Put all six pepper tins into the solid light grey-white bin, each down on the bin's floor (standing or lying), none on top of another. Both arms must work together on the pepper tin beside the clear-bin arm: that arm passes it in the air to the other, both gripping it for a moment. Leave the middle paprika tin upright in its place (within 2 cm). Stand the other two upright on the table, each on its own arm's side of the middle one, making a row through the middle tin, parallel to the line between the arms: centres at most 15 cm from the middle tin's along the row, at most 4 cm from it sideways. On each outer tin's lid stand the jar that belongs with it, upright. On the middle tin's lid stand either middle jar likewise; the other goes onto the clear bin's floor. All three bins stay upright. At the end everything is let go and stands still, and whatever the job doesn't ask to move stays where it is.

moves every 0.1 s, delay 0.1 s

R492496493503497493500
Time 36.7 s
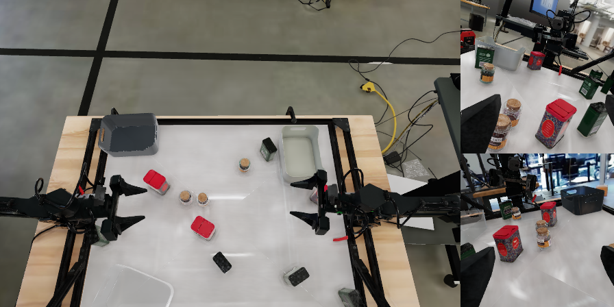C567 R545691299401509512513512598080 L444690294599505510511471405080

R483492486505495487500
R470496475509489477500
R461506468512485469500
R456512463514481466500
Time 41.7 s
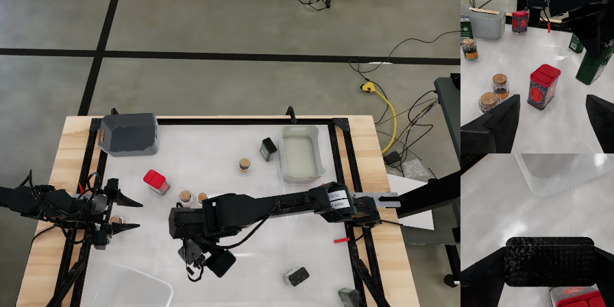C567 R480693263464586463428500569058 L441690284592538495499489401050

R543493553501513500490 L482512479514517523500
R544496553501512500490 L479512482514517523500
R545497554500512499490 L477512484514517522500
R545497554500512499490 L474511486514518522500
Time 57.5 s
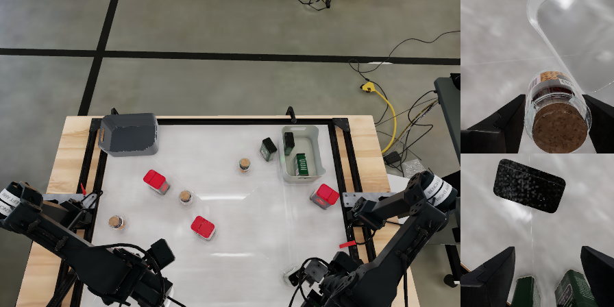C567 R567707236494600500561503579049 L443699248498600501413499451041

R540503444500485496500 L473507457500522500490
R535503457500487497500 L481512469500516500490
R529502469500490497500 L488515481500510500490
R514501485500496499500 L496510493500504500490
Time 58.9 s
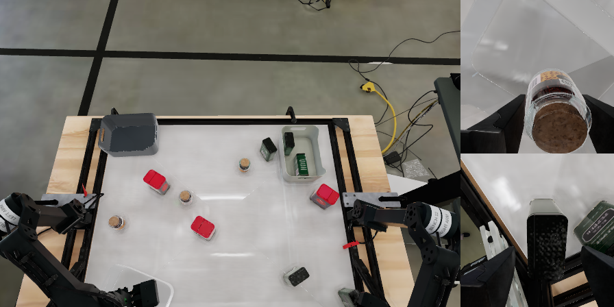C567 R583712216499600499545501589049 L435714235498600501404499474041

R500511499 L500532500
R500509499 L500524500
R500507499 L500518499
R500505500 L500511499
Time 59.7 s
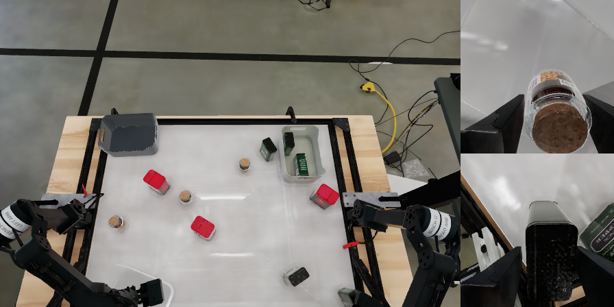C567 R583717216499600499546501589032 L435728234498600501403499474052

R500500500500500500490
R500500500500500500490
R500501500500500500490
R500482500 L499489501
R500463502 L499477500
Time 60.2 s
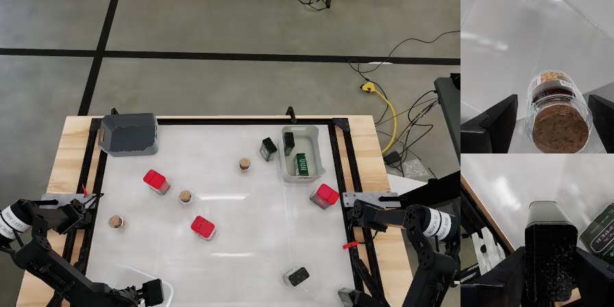C567 R583716216499600499546501589032 L435727234499600501403499474054

R490448512500503500490 L500462504499499500500
R480444523500506500490 L501455510500497500500
R467458538500510500490 L502458524500494500515
R462473548500512500490 L502467536500491500515
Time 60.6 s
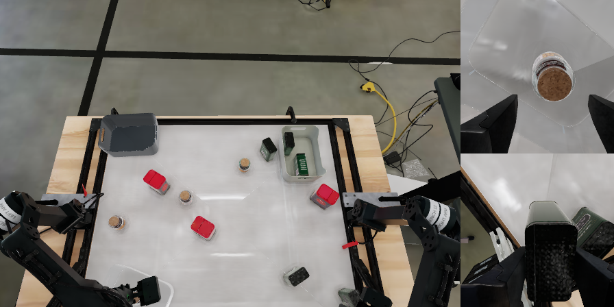C567 R577697222499600500551501586032 L435713237498600501404498471056

R461488556500513500490 L503480546500489500509
R465494559500513501490 L504489550500488499500
R470498563501513501490 L504497551500487500500
R473498564500513500490 L504501551500487500500
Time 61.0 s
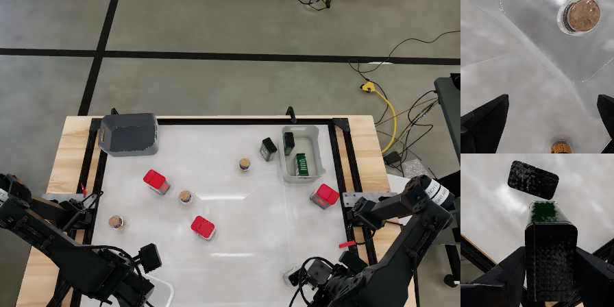C567 R562692244499600500566501575032 L436705255498600500410498456068

R478498567500513500490 L503504552500487500500
R481498568500513500490 L503504553501487500500
R487498569501512500490 L503504552501487500500
R491498570500512500490 L504503552500487500500
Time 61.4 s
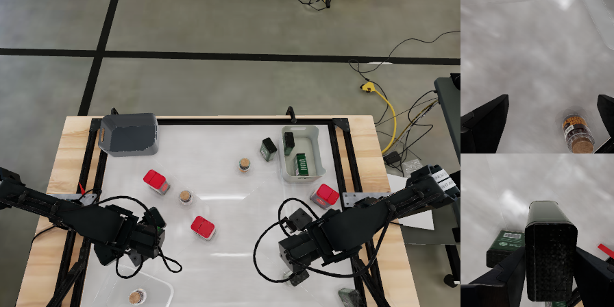C567 R552691275499600500580501560032 L437706278498600500421498439068

R497498570500512500490 L503504552500487500500
R501498570501512500490 L503504552500488499500
R507498569501513500490 L503504552501488500500
R510497569501513500490 L504503552501487500500
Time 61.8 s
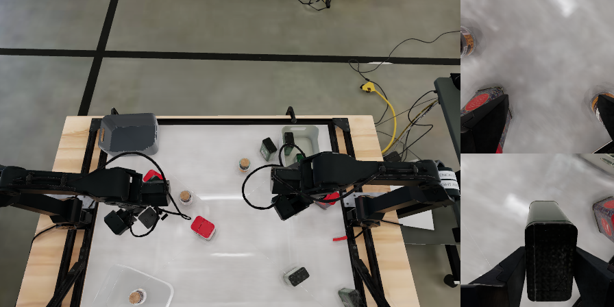C567 R552690300500600500588501547032 L438708296498600499431498427068

R515498569500513500490 L503503550500488500500
R519497568500513500490 L503503548500488500500
R525497566501513500490 L503503537500491500500
R528497564501513500490 L503502527500494500500
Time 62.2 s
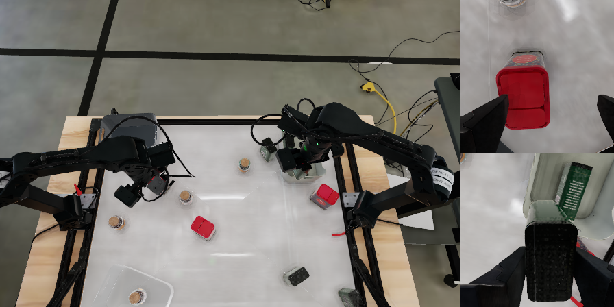C567 R558689328499600500596501529032 L439709315498600499445498417068

R533499561500514500490 L501500513
R537500559500514500490 L500500504
R530508543500511500490
R522515528501508500490
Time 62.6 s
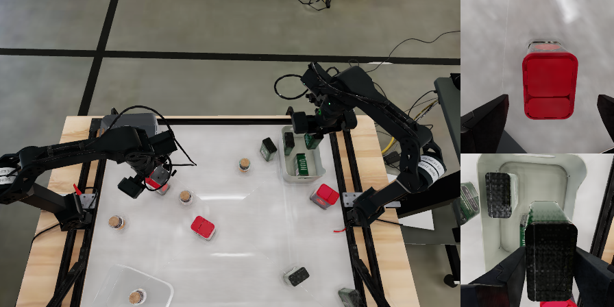C567 R571690352500600500599501510032 L439709320498600499447498415068

R510511512500503500490
R503504504
hold
hold
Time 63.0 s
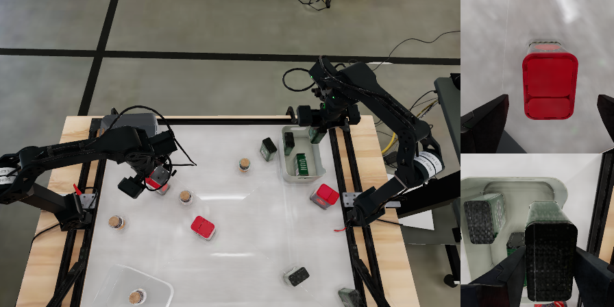C567 R575693356499600500600501506032 L439709320498600499448498415068

hold
hold
R500512501 L500505500
R500525501501501500490 L501512500
R500534500 L501515500
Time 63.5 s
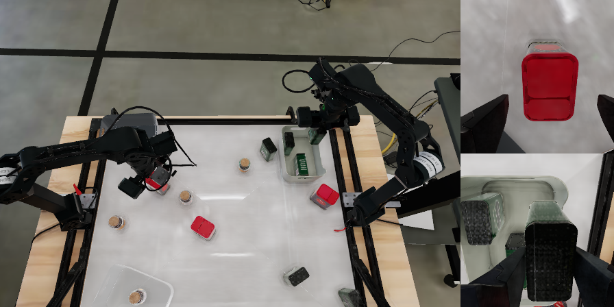C567 R575696356500600500600500506032 L439711320498600499448498415068

R499534500 L501516500
R499533501 L501515501
R500531501 L500514500
R500524500 L500511500
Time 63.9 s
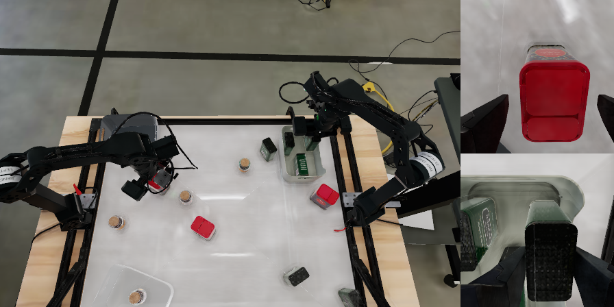C567 R575711356499600500600501505032 L440717320498600499448498415068

R500518500 L500509500
R500511500 L500507500
R500507500 L501505500
R500504500499500500514 L501503500500500500466
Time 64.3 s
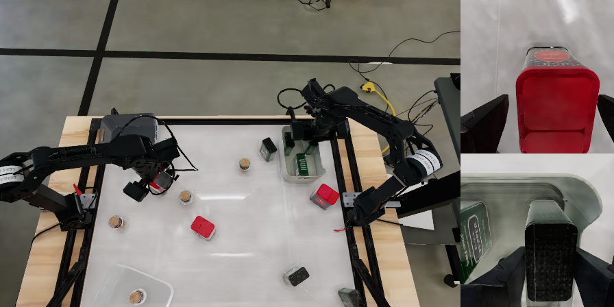C567 R575716356499600500600501505032 L440720320498600499448498415068

R500502500499500500510 L500502500500500500466
R500500500500500500507 L499501500500500500478
L499501500500500500489
L500500499500500500489
